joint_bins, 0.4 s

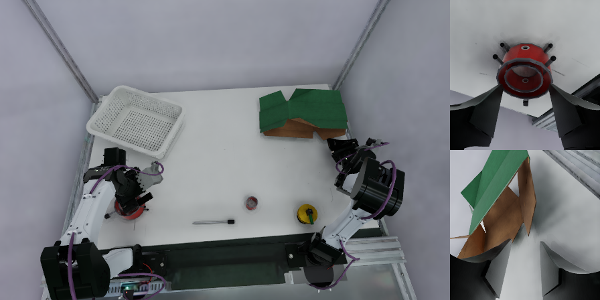R joints -32 108 33 59 -23 45, 410 -463 57, 95 -15 -26, -30 -60 -74, 45. L joints 3 72 50 -58 8 64, 216 326 85, 16 -13 -98, -88 -47 -8, 73. Camera -85 13 959, 48 -3 -88, -6 -100 0

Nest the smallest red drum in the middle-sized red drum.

128 128 128 128 128 128 126 72 134 130 137 113 41 198
